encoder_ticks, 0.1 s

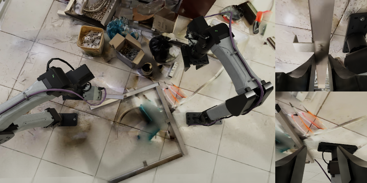R joints 23 98 93 -85 -1 14, 244 -283 176, -1 1 -100, 16 -99 -1, 54. L joints -54 76 71 -86 0 40, 119 275 171, -1 3 -100, -100 7 2, 20. Camera -1 4 923, 17 -4 -99, -1 -100 4
2311,3160,3103,1080,2039,2210,54,1431,2914,2854,1064,2046,2504,20

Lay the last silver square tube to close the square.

2312,3154,3102,1081,2047,2210,54,1210,2856,2790,1121,2047,2498,0
